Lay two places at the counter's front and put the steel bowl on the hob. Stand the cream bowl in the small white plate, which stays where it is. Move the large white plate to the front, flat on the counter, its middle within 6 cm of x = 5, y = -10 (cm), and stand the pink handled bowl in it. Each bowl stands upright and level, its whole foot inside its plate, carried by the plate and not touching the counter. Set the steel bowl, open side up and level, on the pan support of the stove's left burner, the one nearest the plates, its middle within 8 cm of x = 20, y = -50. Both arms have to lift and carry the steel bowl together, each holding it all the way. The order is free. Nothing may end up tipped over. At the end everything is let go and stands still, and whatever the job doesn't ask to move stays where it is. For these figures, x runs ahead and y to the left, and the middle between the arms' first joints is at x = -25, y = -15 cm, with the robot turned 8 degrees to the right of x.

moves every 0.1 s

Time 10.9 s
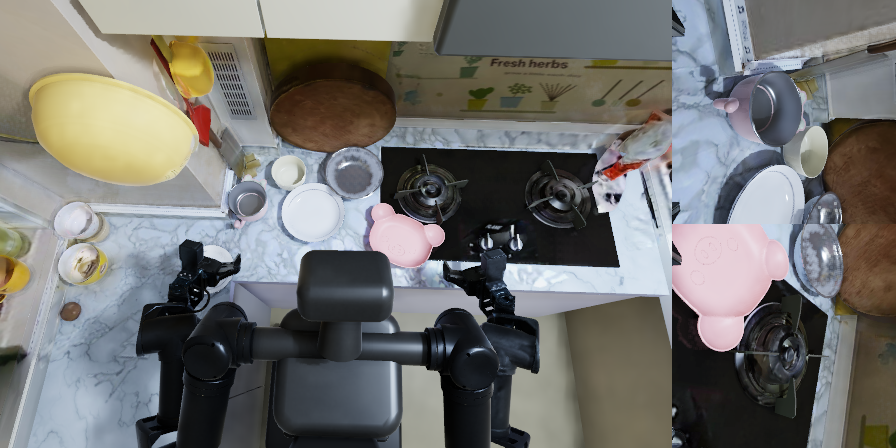C572 R590759318480558579597501524107e579730196 L428760323525557578595498470107e427730202

R488502502502494497487 L508501511499498501485
R476504503504489493487 L517503521498496501485
R462510502504484491473e533469488 L532500536499495501469
R454513502504480490480e545469495 L538500545499493502477e492551572
R450516500503478488474 L546495553499494502470e506553591
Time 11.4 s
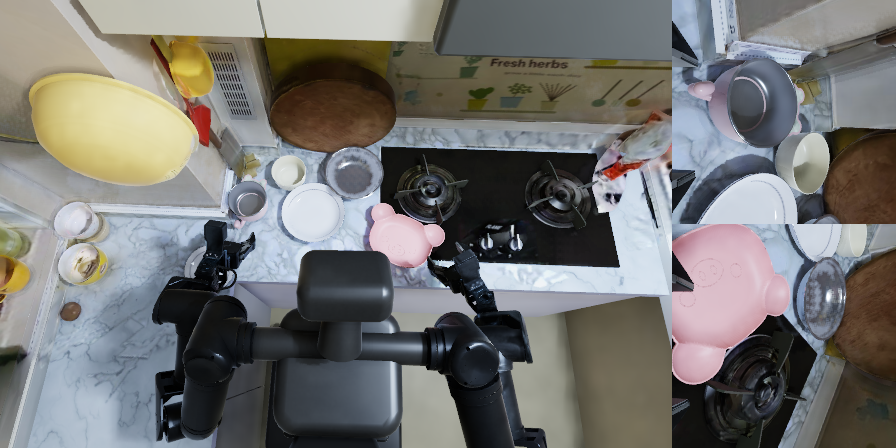C572 R578760321472555579589484543080e589722193 L437763334515563577598500482076e425743218

R449514501504479488483 L544495555499494503481
R446512502505479489479 L546492558500494502479
R446511503505478489487 L548493556499494501488
R446509505506478489484 L541499558496491503486e520506584
R447509506506479489490 L549499564496490503491e538502586
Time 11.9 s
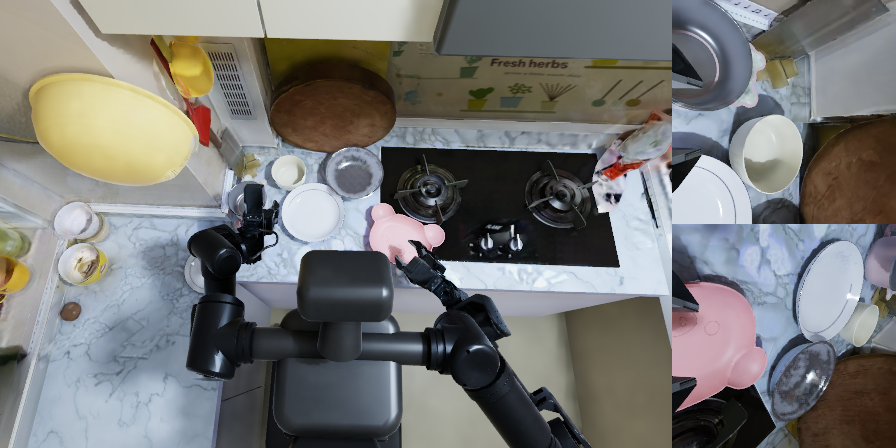C572 R550767323456556570559459570049e610722209 L455764360498567574600505497044e435757259

R446509506506479489488 L555500566496491503489e545497579
R446507507507478488492 L557500560497494501493e540490565
R446507508507478488490 L545506549497494502494
R446506509508479489493e493533554 L539512543497495502500
R446506509508479489491e483534549 L530511532498497501500e506487530
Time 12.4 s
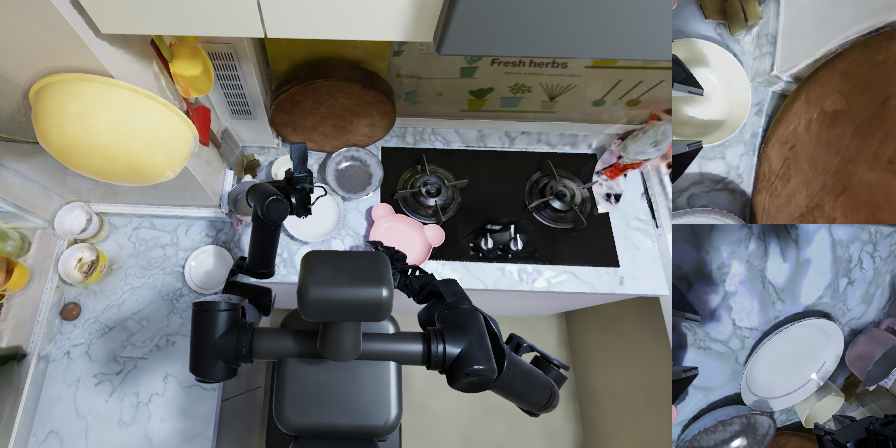C572 R527772325446560559523443579035e616734234 L475768384486571569599509510034e451753285

R445506509507479489494 L522509523499498501500e498489524
R445506510507480489500 L508505512
R445505511508480490500 L503501504
R454504509507484492500
R465502509505488493500 Le483496506
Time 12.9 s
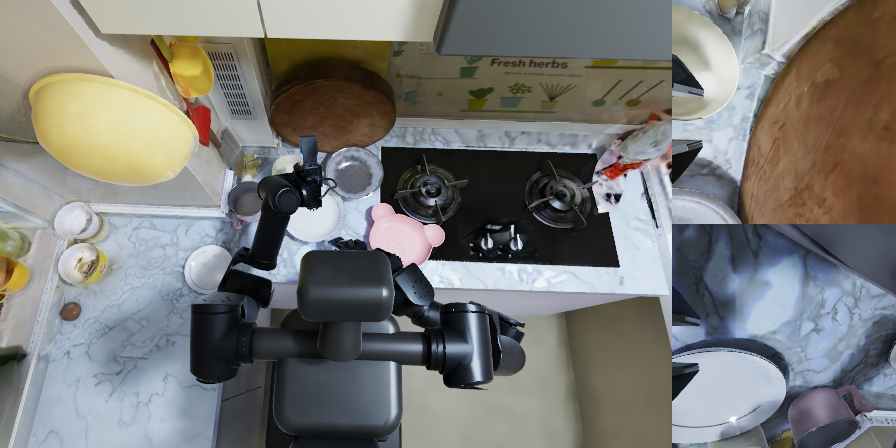C572 R500777328440566545482434573029e603747256 L481770390485572568599509512034e450750291

R481501505503493497500 Le483496506
R493498504 L497500501
hold
hold
hold
R496508505 L500509503
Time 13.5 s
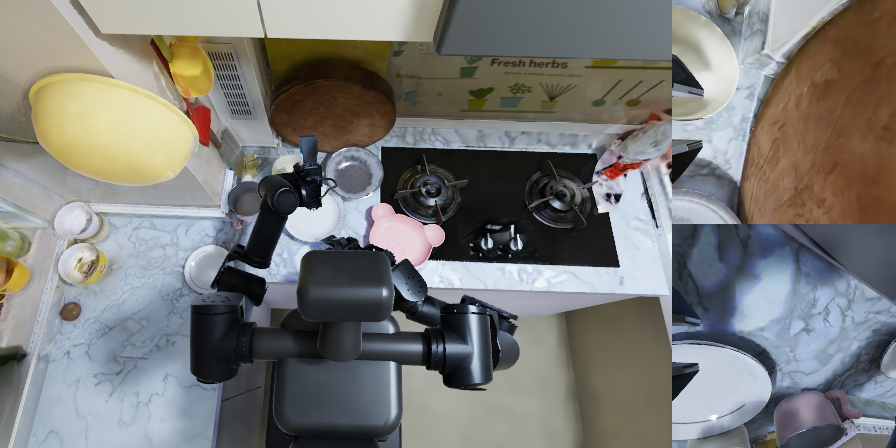C572 R496777329439566544478433571029e600748260 L481770391485571568599510512034e446750292

R492514510 L499518506
R490516514 L498524506
R490516515 L497524505e484497503
R491514513 L497521504e483496504
R493512511 L496517504
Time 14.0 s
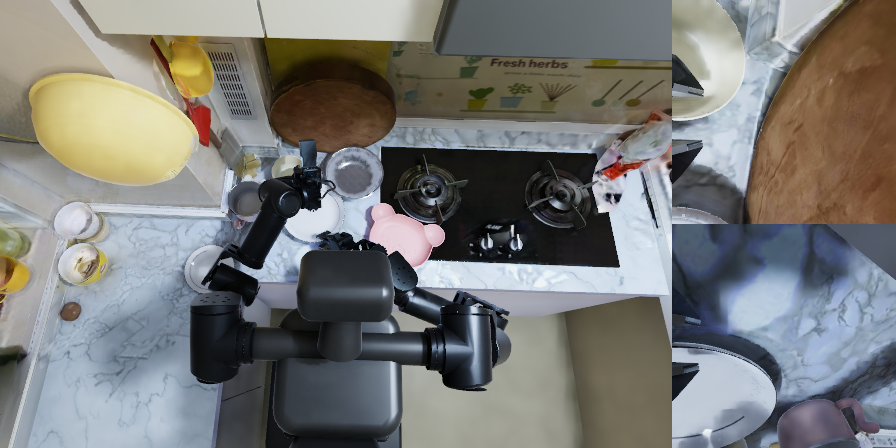C572 R493784335439566544478433571029e596750263 L480780393484572568599510512034e441749293

R495506506500500500470 L499509503500500501466
R498502503500500500470 L499504501500500500466
R498500501500500500482 L500501501500500500478e490495505
R499500501500501500495 L501501500500501500492e488495506
R499500501500501500495 L500501500500501501492
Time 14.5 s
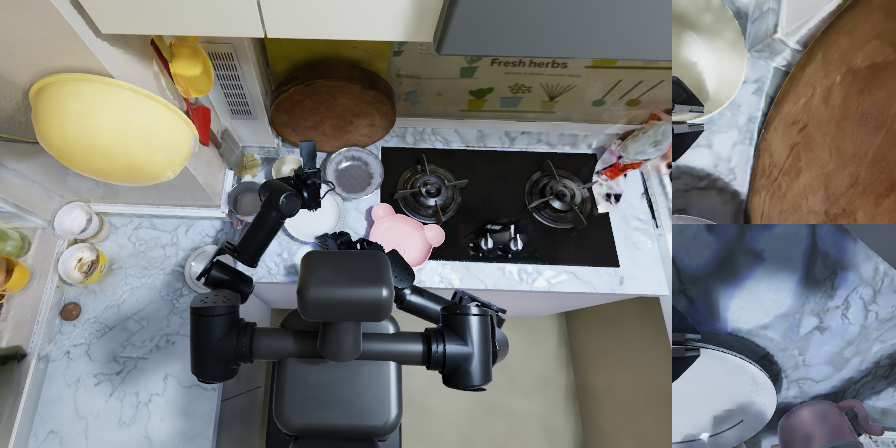C572 R491786336439566544478433571005e594751264 L480782394484571568599510512008e438747295

R499500501500500500495 L500501500500500500492
R499496499 L498488500
R499492497 L497474501
R498487496 L496460504e495490513
R497483495 L495455506e495488516
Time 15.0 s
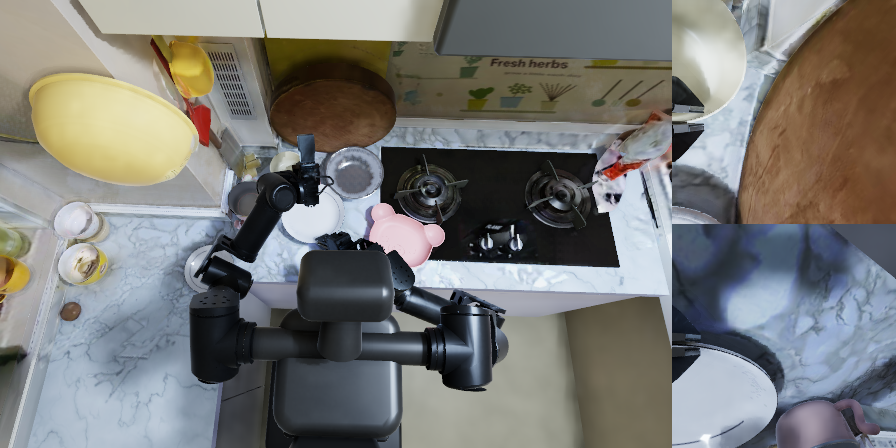C572 R491784335440567543478434572005e594751264 L479772394485572567599510512008e437745297

R497485495 L493460506
R497487497 L495466505
R498492499 L498481503
R498494501 L500492502
R499496501
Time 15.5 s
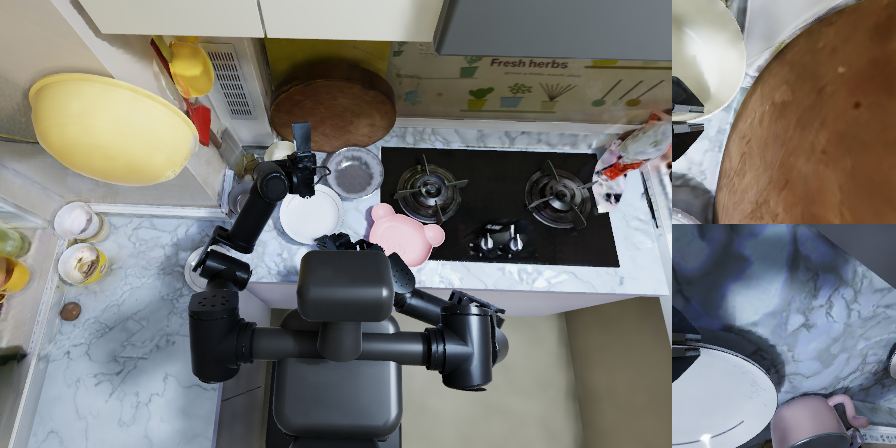C572 R491781333440567543477434572005e594751264 L477762395484572568599510512008e436743301

R499496501
R499496501
R499496501
R499495501
R499497501
R499498501
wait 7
R503501487500495500495 L496495486500504500492
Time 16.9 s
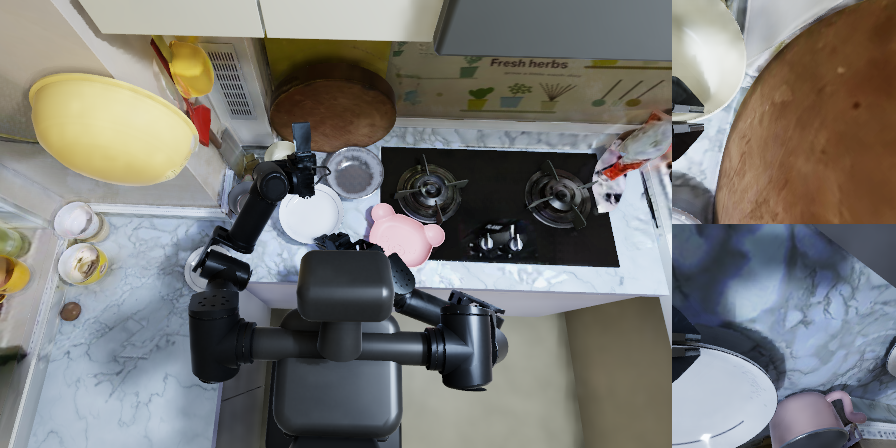C572 R490780333439566543477433571005e595750263 L477761394485572568599510511008e435743300

R507502473500490500495 L493491472500507500492
R511506462499488500495 L484488458500509501492
R513507458499487499495 L481488448500512501492
R512509459499488499495 L475489445501513500492
R511511462500489500495 L472491443500513500492e437488461
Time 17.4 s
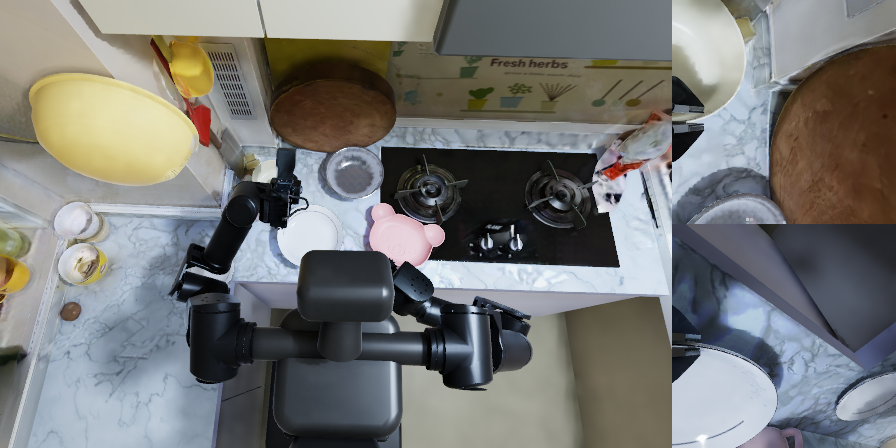C572 R495782315431566530464432564005e607744259 L470755370501572570599509490008e419745286

R508514477499493500495 L469494443500512501492e430477457
R505516491 L467496444501513502492
R502510499 L466500444500513502492
R501505498 L462502445499512502492
R500502498 L460505446499511501492e475475416
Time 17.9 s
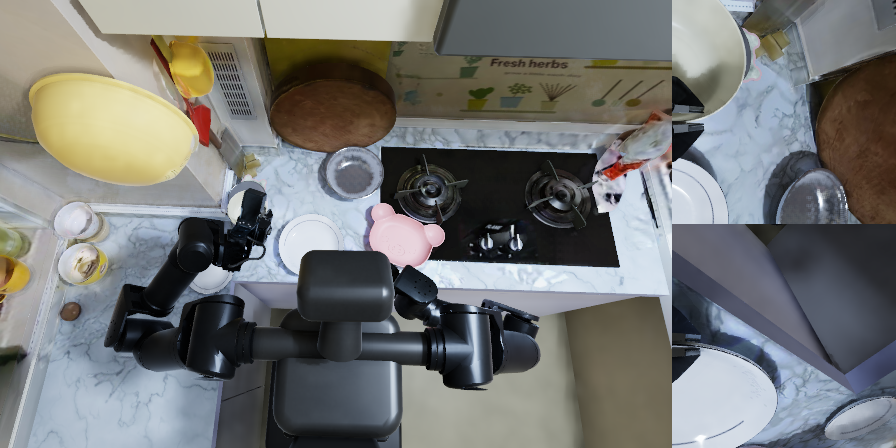C572 R496786312430566527461433563005e611742258 L455753343518571568593509466008e395734257

L458507446500511501492e495480403
L456514445499511503492
L452518441498512502492e513428372
L447529437497513502492e516399373
L443540430496517505492e521389392
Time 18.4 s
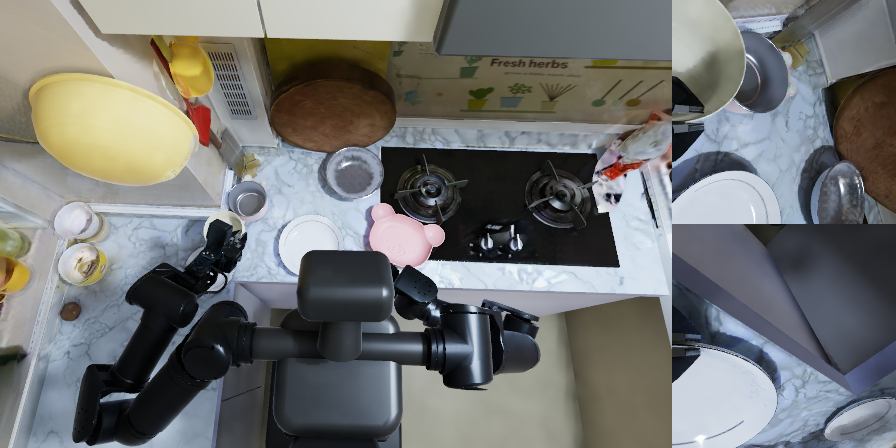C572 R496786311430566526461433563005e611742258 L438757328529566569589509455008e396718217

L445552428494519506492e521403424
L447560431493517506492e516430455
L463555450493510503492e507466483
L480544472494503500492
L496524492
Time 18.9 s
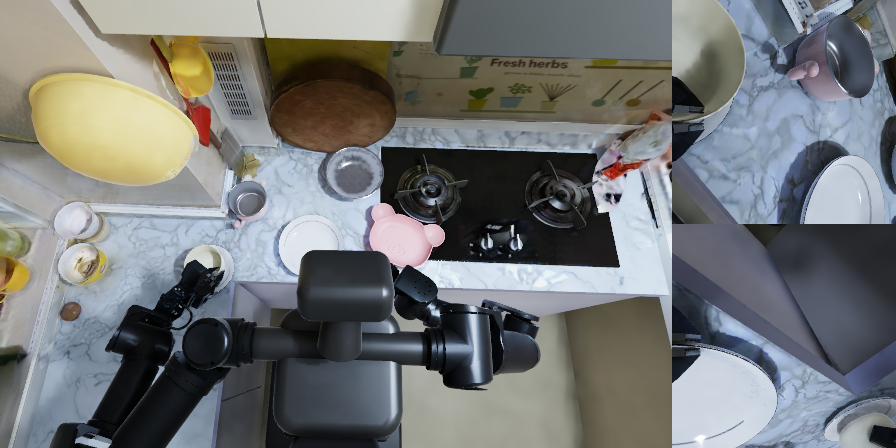C572 R496786311430566526461433563005e611742258 L421777308537571560578511439008e401696200

L499516498
L501506501
L501502500
hold
hold
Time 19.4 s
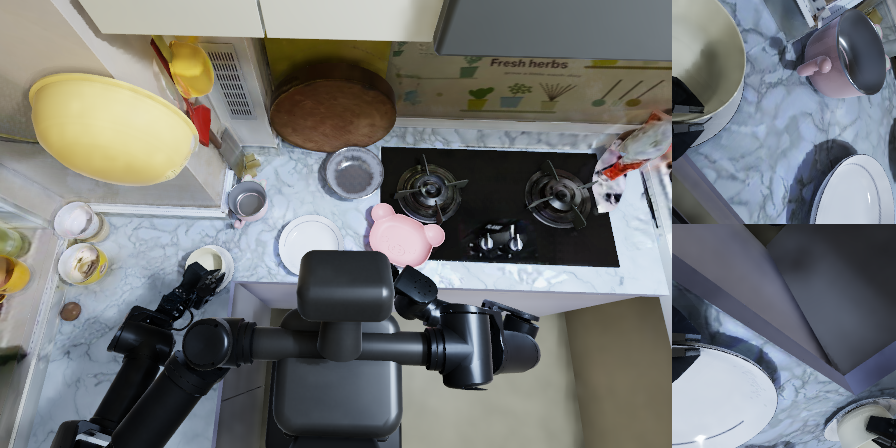C572 R496786311430566526461433563005e611742258 L421781307537572559578510438008e400697201

R500499500500500499523 L501500500500500500527
R501499499500500499523 L501499500500500500527
R501499499500501500518 L500498499500500500521
R502500499500501500505 L499498499500500500506
R510490492 L499486495
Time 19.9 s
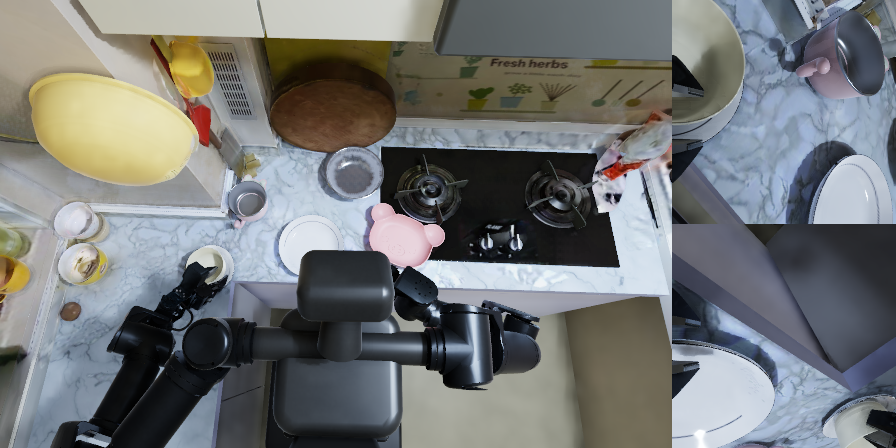C572 R496784310429566527461433563027e612740258 L421779307537572559578510438033e401697201

R517480486 L498473492
R525469498501497497500 L505469506500496500500
R531463513502493496500 L513470522500491501500
R533464540505491495500 L526476542501490500500
R534470556506489493500 L532483554502489500500
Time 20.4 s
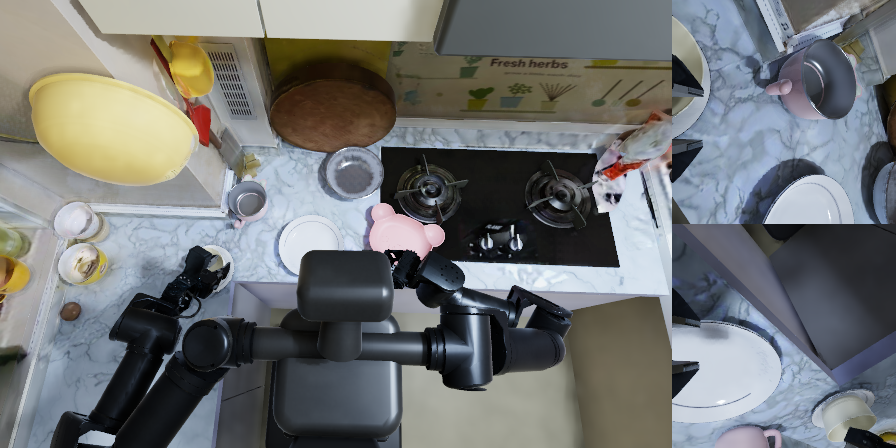C572 R507770312429568519453434559027e622730261 L424768313529573562586509449033e401699201

R535478568508489492500 L537484559503490500500
R536483572508490492500 L537482561503491500500
R537489571507490493500 L536482563504491500500
R535490571506490494500 L535482567504489500500
R535494571505490493500e480500542 L537489565503490499500e510539597
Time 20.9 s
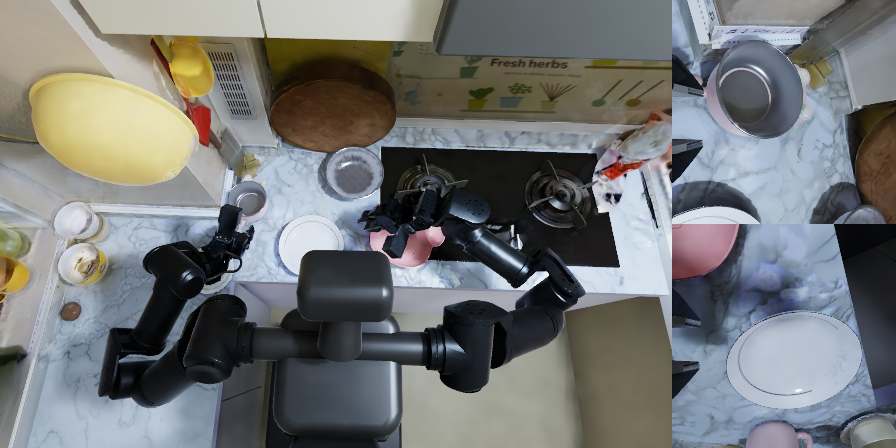C572 R524764342434574510434436540027e622722279 L439765338514574566595510469033e397734238

R533495570506490494500e474499546 L539494564503491499500e509520587
R531499569505490495505 L528503546501494500500
R532502567505490494505 L521506530500496499500
R528509563504491494500 L510503515
R526515559504492495500 L506501505e495495507
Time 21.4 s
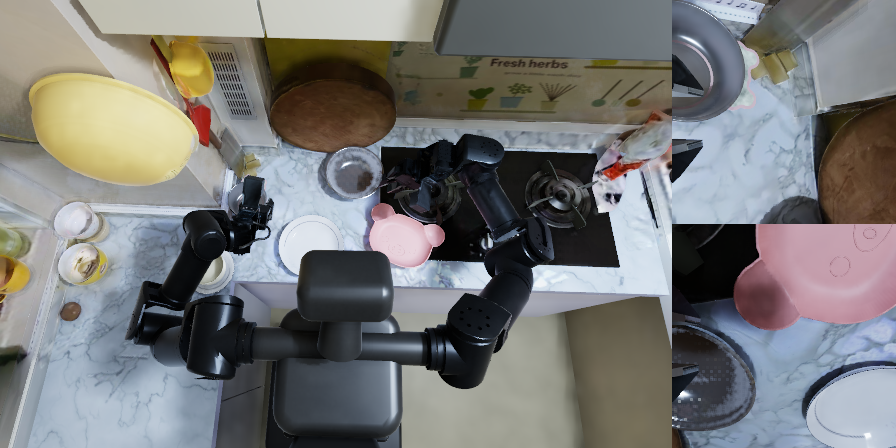C572 R541769375441581503420442517031e604717306 L451765359506572570598510481033e402741264

R518514545503494496500 Le490491502
R513509535501496497500e443448549
R505498521
R504494511e484479513
R503496505
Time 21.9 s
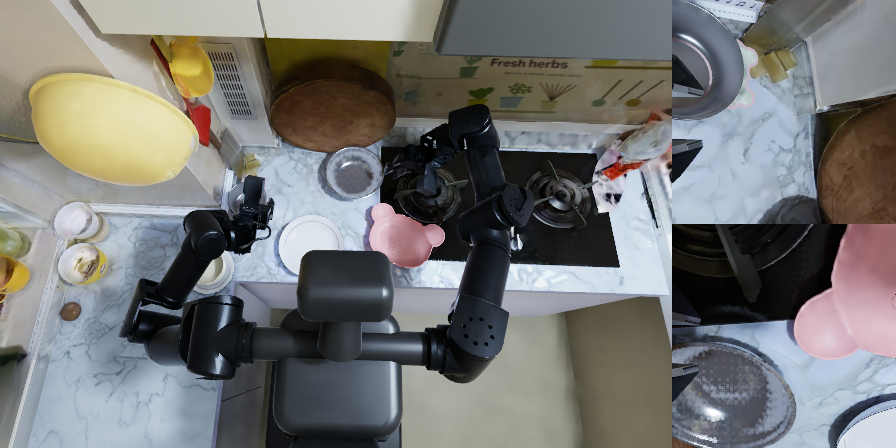C572 R546772386443582501418444512031e587703322 L451765359506572569598510481033e400739265

hold
hold
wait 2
L501509504
L502518508
L503523507
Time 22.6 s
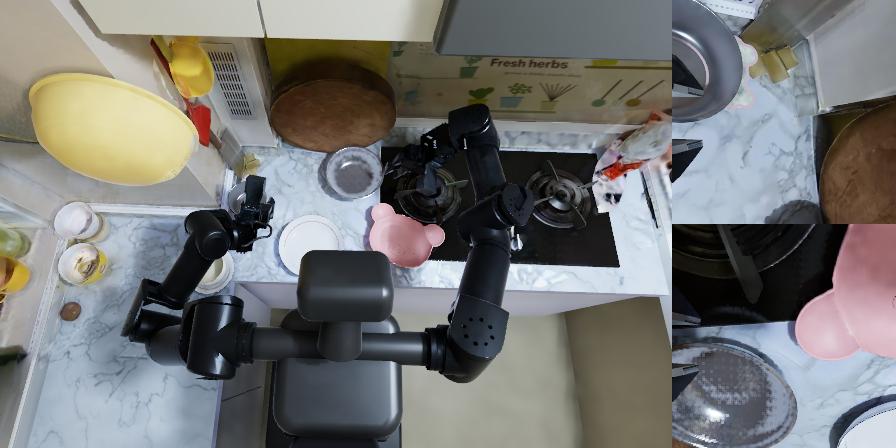C572 R546772386444583501418444512031e587703322 L451769362506571570598510481033e401740265

L502523505
L501521504
L501519503
L501511501500501500466
L501505499500501500466
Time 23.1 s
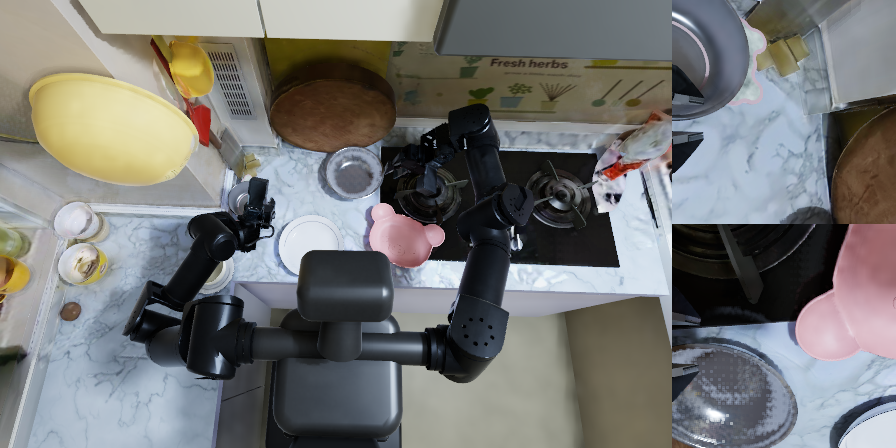C572 R546772386444583501418444512031e587703322 L451777364506571570598510481015e401741264

L500502499500500500478
L501502499500500500492
L501502499499500500492
L501502499499500500492
L502492498
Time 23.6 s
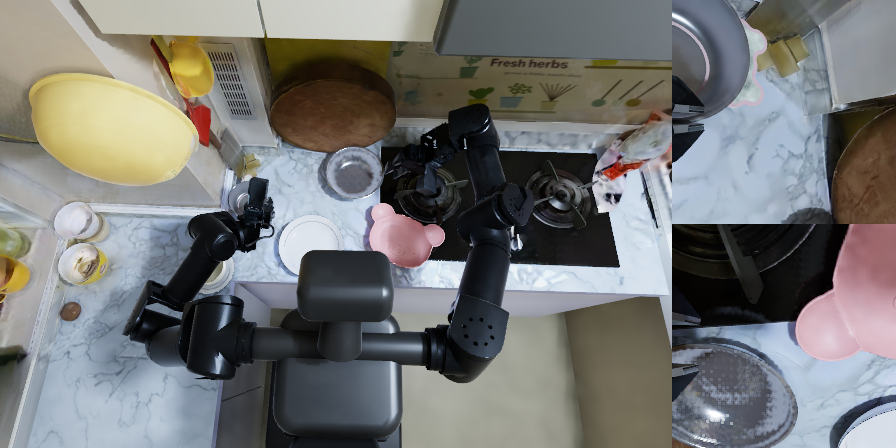C572 R546772386444583501418444512031e587703322 L451777364506571570598510481009e401741264

L504482496
L504470498
L504465499
L503469501
L503474501
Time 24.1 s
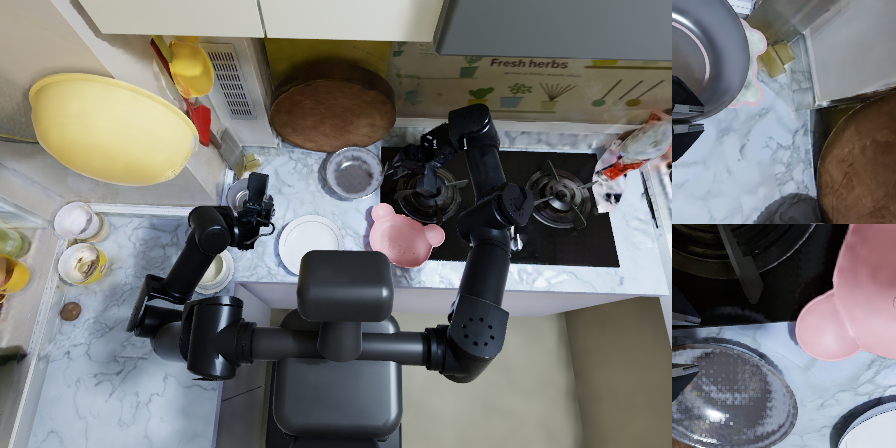C572 R546772386444583501418444512031e587703322 L454765361506573569598510481009e403741268

L501485501
L500493502
L500498501
L500498501
L500498501
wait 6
L512497492500502500492
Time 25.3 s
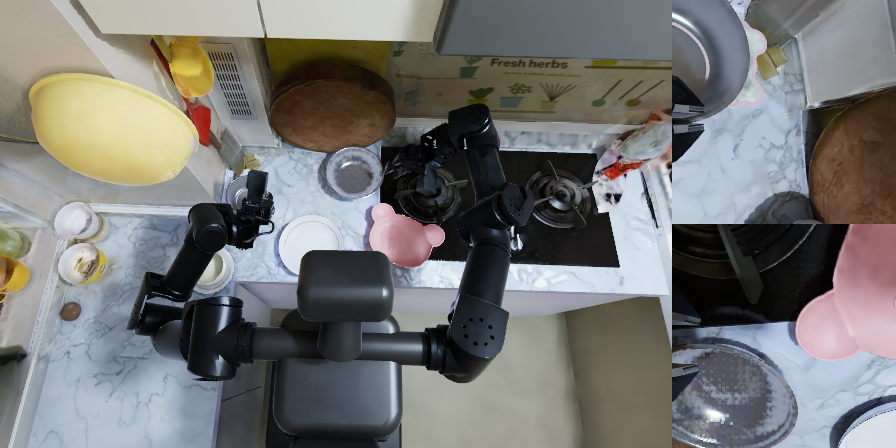C572 R546772386444583501418444512031e587703322 L454762361506572569598510481009e403741270

L523495483500504500492
L538496471500508500492
L545498465500509500492e503503499
L551503460499509499492e506505498
L550507460499509500492
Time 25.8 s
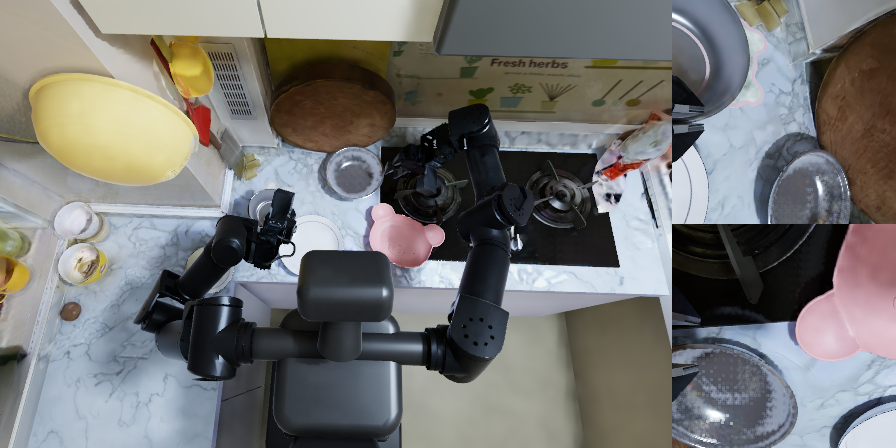C572 R546772386444583501418444512031e587703322 L471760348513571569595511471009e406743269

L552511460499509500492
L551513459499509499492
L549519460499508499492
L545524463499507500492
L533527471498506499492e511507483
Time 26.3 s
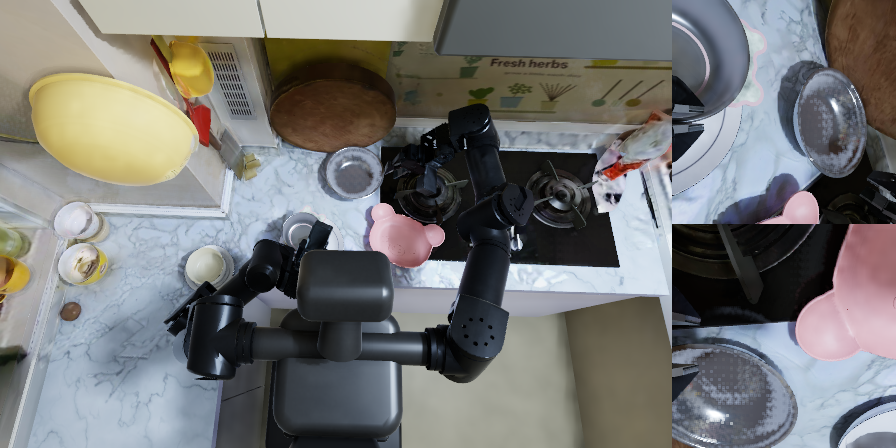C572 R546772386444583501418444512031e587703322 L496769330522570568590511459009e418752263

L519526481498504499492
L506521490
L502516494
L500509497
L500505497
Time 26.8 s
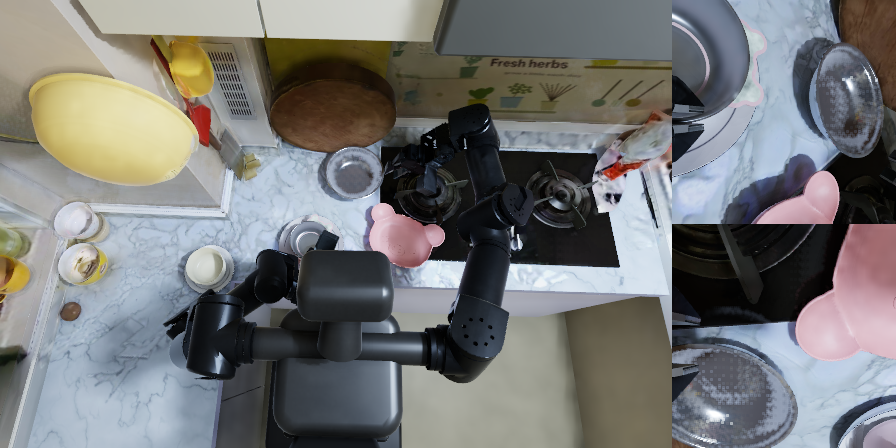C572 R546772386444583501418444512031e587703322 L499775327524571567590511457009e417751260

L500502498
L500502498
L500502498
L500502499
L500502499
L500502498
L500502498
L500502499
L500502498
L500502498
L500502498
L500501498499501500526
L500500498499501500526
L500499499500500500520
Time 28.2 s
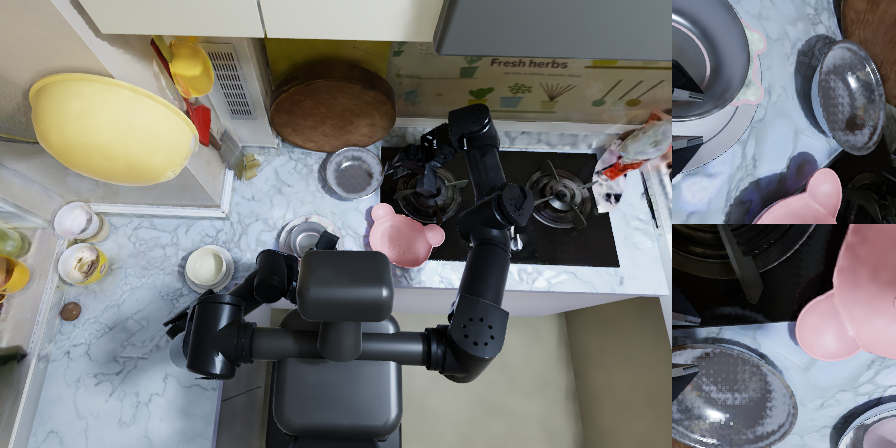C572 R546772386444583501418444512031e587703322 L499776326524571566589510456030e418752260

L499498499500500500506
L499485495
L499472491e519508498
L499464510497495494500e523509509
L497465528493491488500
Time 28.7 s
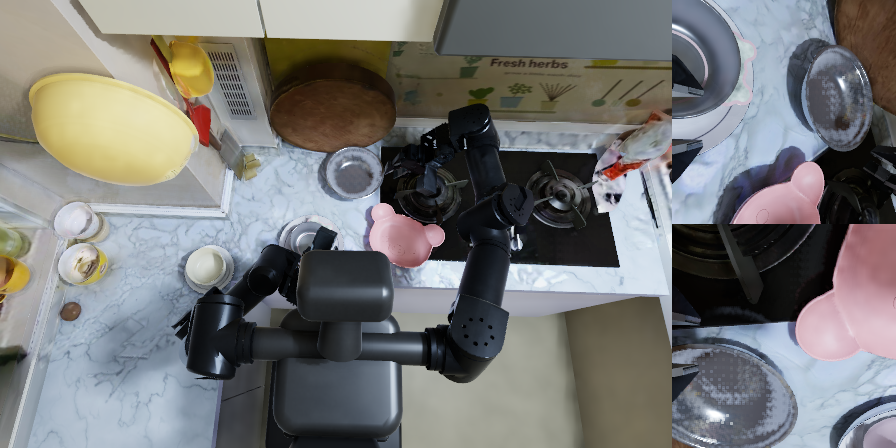C572 R546772386444583501418444512031e587703322 L499764326527573563591503458033e423754262

L492480551492487485500
L493494561491486484500
L492503564490485484500e500494528
L493506565490486483500e499493529
L491510564489486484500
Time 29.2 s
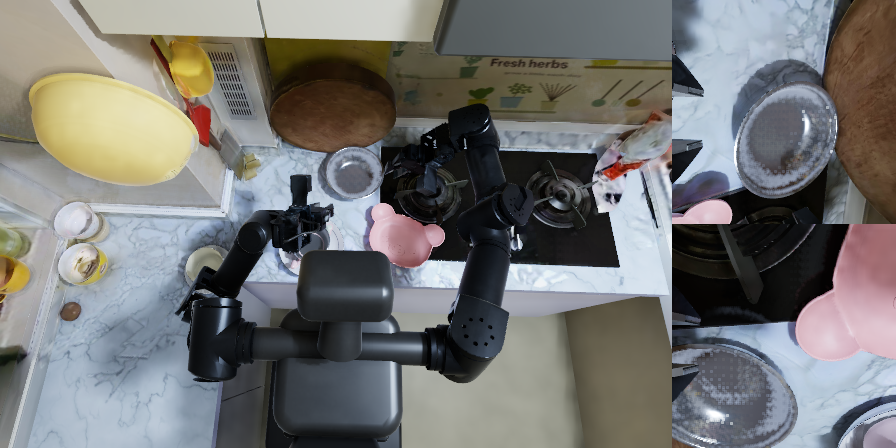C572 R546772386444583501418444512031e587703322 L497763356535575557594469483033e426752276

L492512565489486483500
L494515562490487484500
L493519559490488485500
L496517545492491489500e503491523
L495514532495493493500e498491518
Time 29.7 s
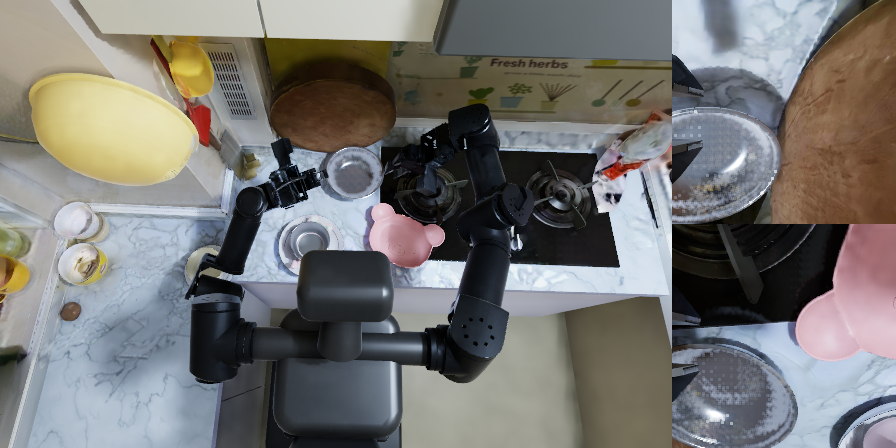C572 R546772386444583501418444512031e586703322 L494770384543573553583445508033e431749288

L498508515498498497500
L499504504
hold
L501502499
L501502499
L500502499
hold
L500502499
L500502499
L500502499
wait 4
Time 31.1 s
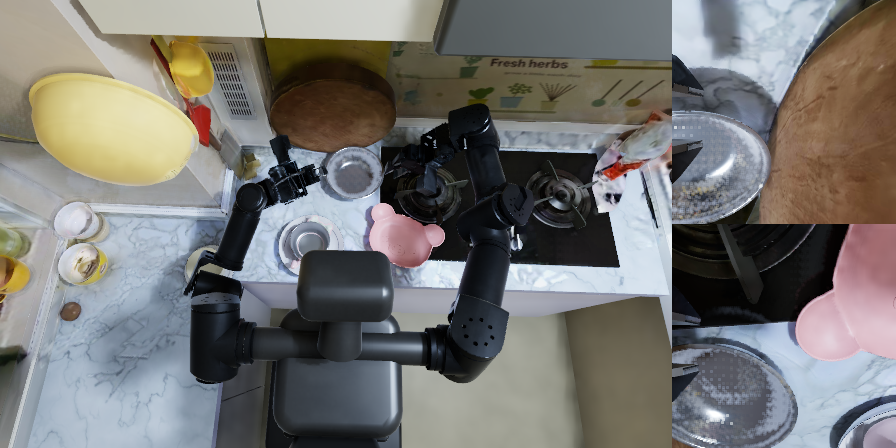C572 R546772386444583501418444512031e586703322 L494772386543573553582444509033e431748290

R493508501 L504508502
R487516502 L508517504
R484520500 L512520505
R485520500 L513518505
R488519500 L512514505e500497506
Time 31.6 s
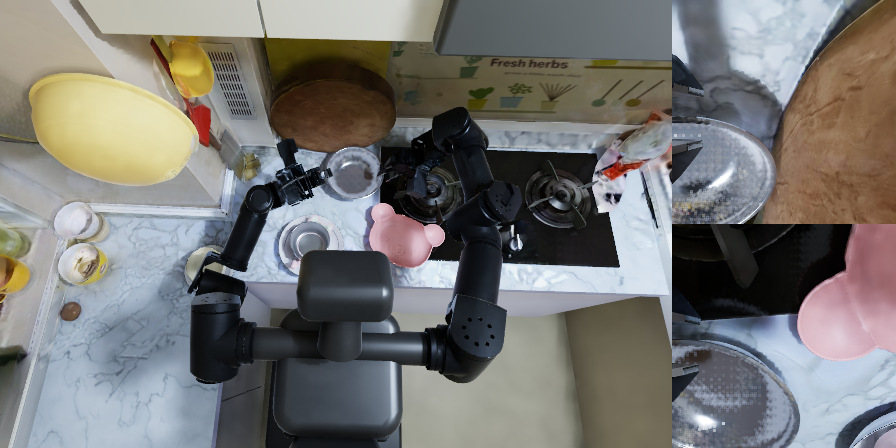C572 R540780387444583502418444512031e580704324 L498780388544573552582444510033e433749290

R489517499 L510512504e498496506
R494508501500500500468 L504507503500500501466
R498503500500500500468 L502503501500500500466
R501500501500500499480 L501499502500499500478
R501500501500500500492 L500501501500500500491
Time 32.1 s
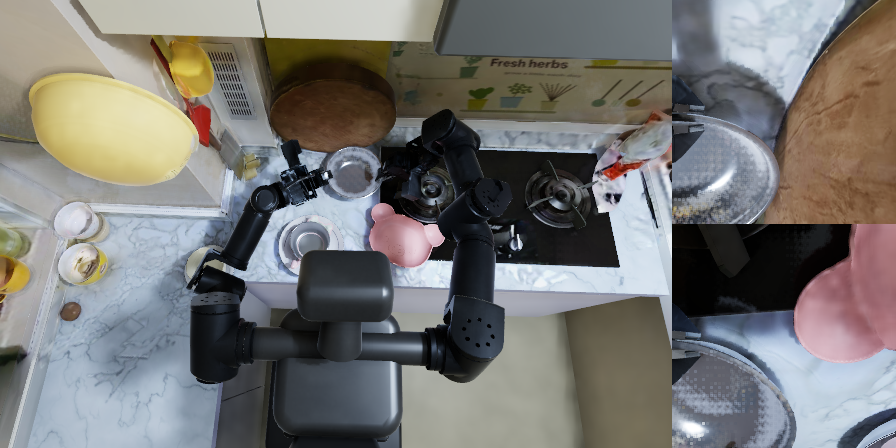C572 R538783387444583501418444512008e575704325 L500783389544573552582444510009e433748292

R501500501500500500492 L501500501500500500491e493496503
R500501500500500500492 L501501500500500500491e492496504
R501489498e524504494 L501489498
R502477496 L502477496
R507467494e544508486 L507465494
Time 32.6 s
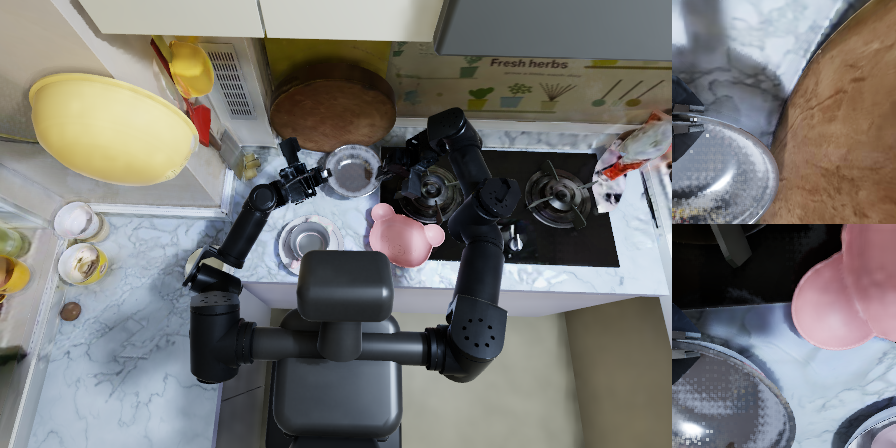C572 R538778386445583500417445512008e582704323 L499778388543574552582444511009e430746293

R506463494 L507461494
R504468496 L505466496
R503475497 L504472497
R502487499 L503485498
R502496500 L502493500e497497503
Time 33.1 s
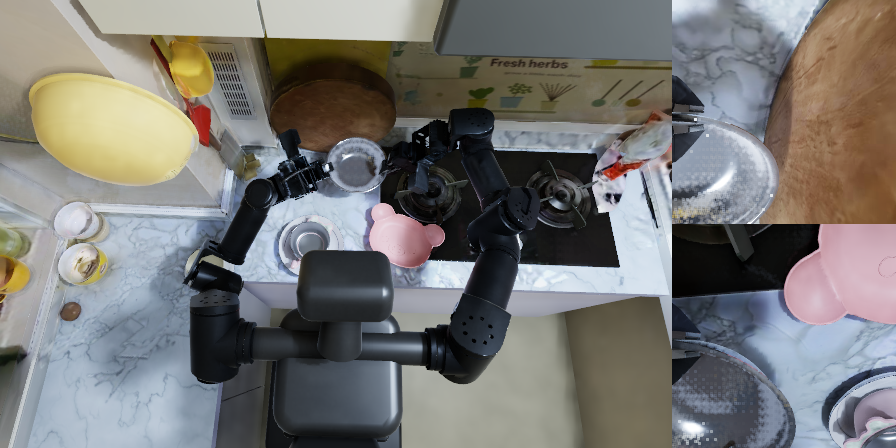C572 R539766384444583501418444512008e593706319 L501766387543573552582444511009e431746294

L502498499e497498502
L502498499
L502498500
L502498500
L501498500
L501498500
L501498500
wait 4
R511499489500503499492 L512499492500503500491
R523499477500506499492 L523498485500506500491
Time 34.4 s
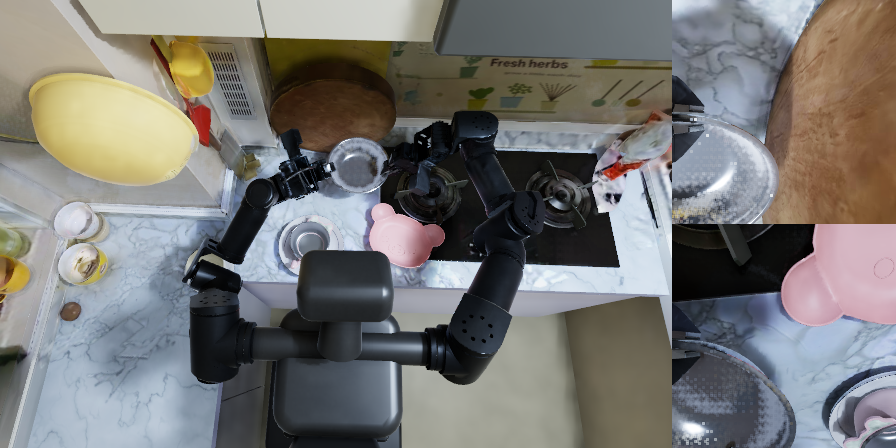C572 R541765382444583503418444514008e599707314 L503765385545573552582444508009e431745295

R537500467500508501492 L539498480500510500491
R545499465500510500492 L546497480500511500491
R550496469500511500492 L552495484500512500491
R551495473499511500492 L553494488500512500491e520489522
R551494479499511499492 L555493494500511500491e521483527
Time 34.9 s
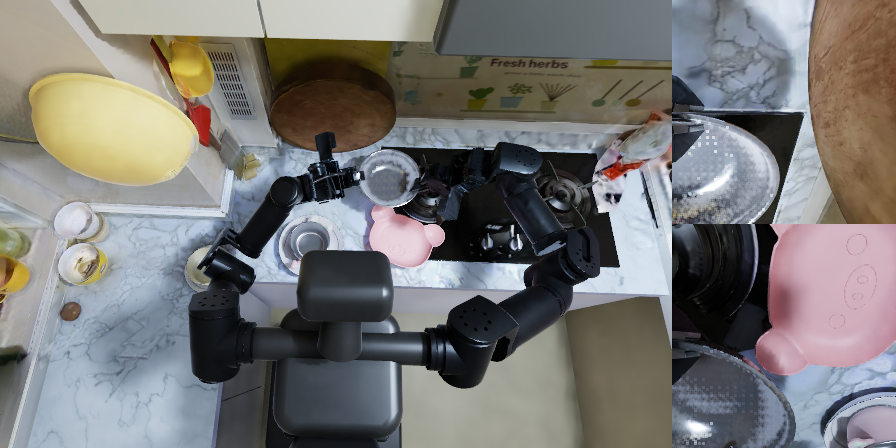C572 R564762368445582513422444529008e623707291 L527762378554573542582443493009e440742302

R551493483500511499492 L555492497500511501491
R552495488500510500492 L556494502500511501491
R552497492500510500492e514491474 L557496505500511500491
R549504500500510500492e506498485 L554503512500510500491e534464530
R546511507500509500492 L550509518500509501491e530450536
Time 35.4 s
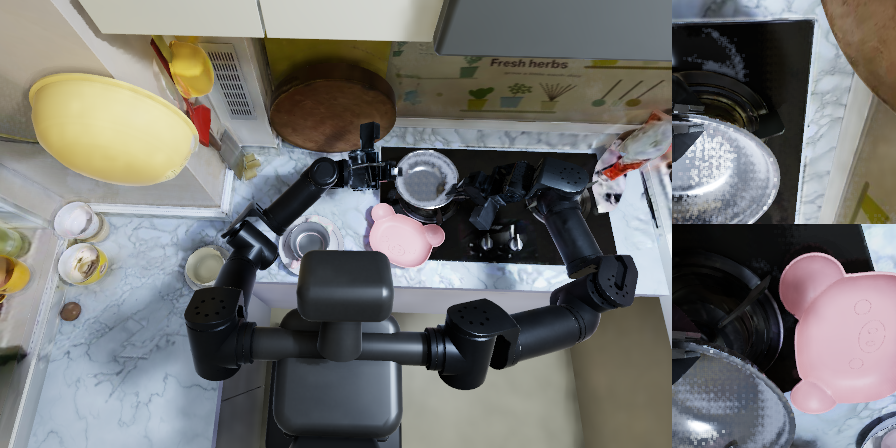C572 R587761364448583522428444541008e632702279 L553761380561572532579442480009e455731314

R531517508500506500492 L534516516501506502491
R518521508500504500492 L520519512502503503491
R507519503 L507519506501501503491
R500513501 L500515503502502503492
R499506500 L499509501
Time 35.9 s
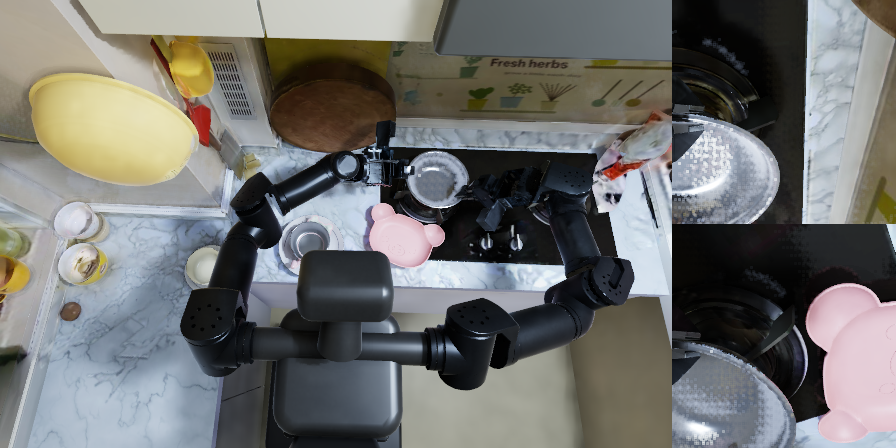C572 R597770366450583525431444545008e630705280 L563769385562573529578443474009e461715324

R499502500 L498505501
L499502501
L499502501
L499502500
L499502501
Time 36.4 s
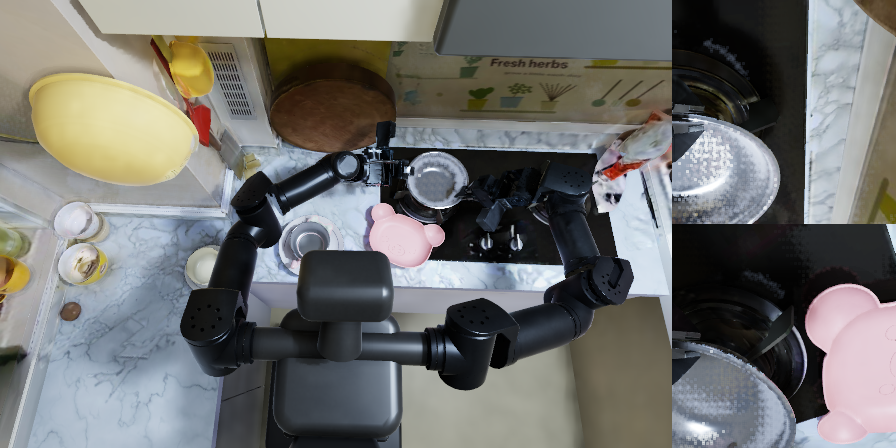C572 R597770366450583525431444545008e630705281 L563769385562573528578443474009e461715324

L499502501
L499502501
L499502501
L499501501
L499501500
L499502500
L499502501
R500499500500500500524 L498501501500499501523
R500499500500500500524 L498501501500499501523
R500499499500500500520 L498499501500500500519
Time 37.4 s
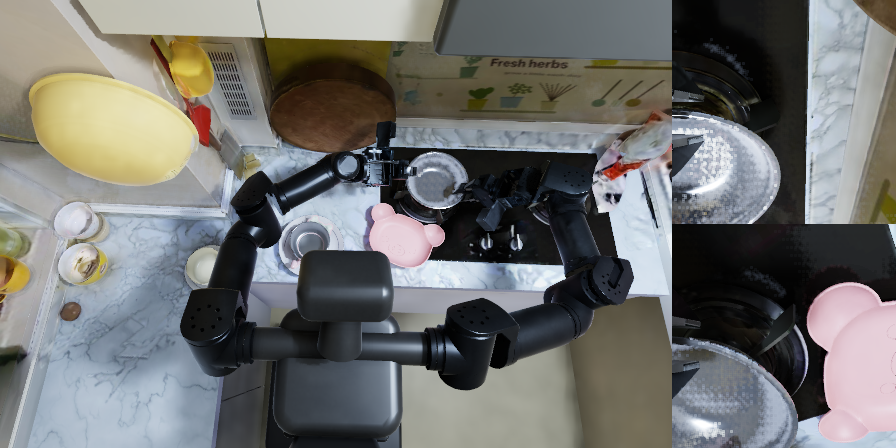C572 R597769367450583525431444545028e630704280 L563769384561574528579444474028e460715324

R501499498499500500506 L498499502500499500506
R506489495 L491488502
R511481492 L485479502
R513473483500499500506 L477472499501499499506e467494505
R511469476500499500506 L473468493501500499506e461494504
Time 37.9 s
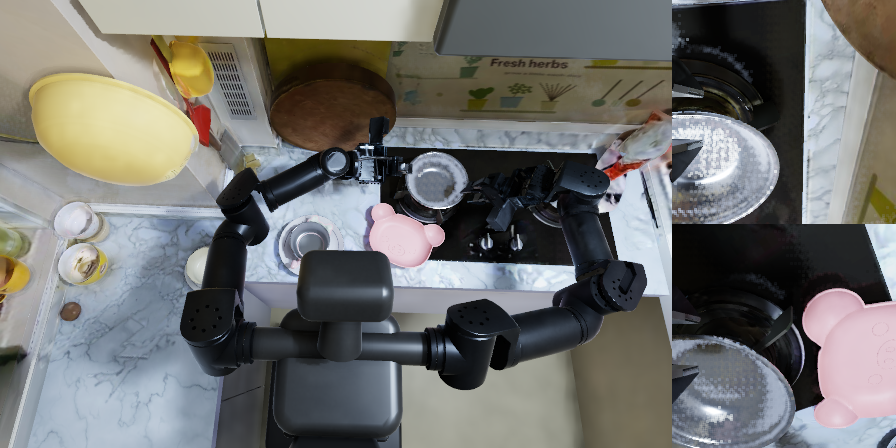C572 R600760363449582525431443545034e633699276 L556761383562574528579444475034e452714325

R504475466500500499519 L469473484502500500519
R495483459499500499516 L471478476501499500516
R492491461498499499518 L478486476500500499518
R494496469498499499511 L484490482500500499511
R496501481498499499506 L490495492500499500506
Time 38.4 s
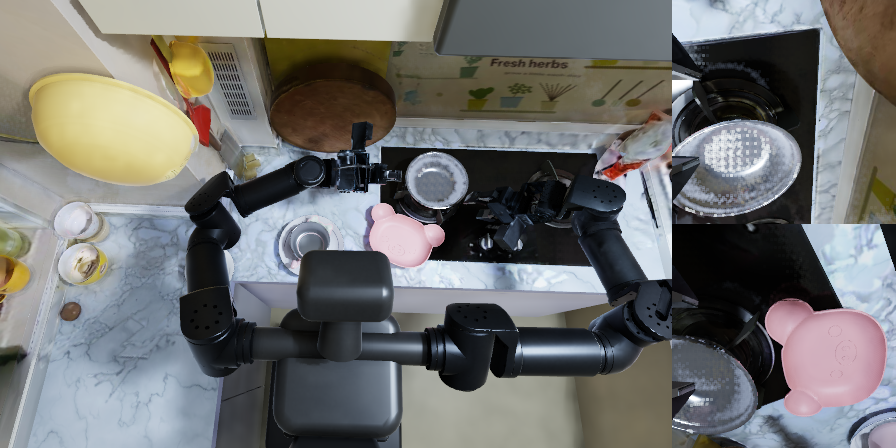C572 R599751350449582526431443545058e638686262 L545752373561573529579444474058e436716323

R498503491 L497498499
R499503496 L499499502
R499503496 L499500503
R499503496 L499500503
R499503496 L499500503
R499503497 L499500503
R499503497 L499500503
R499502498 L499500502
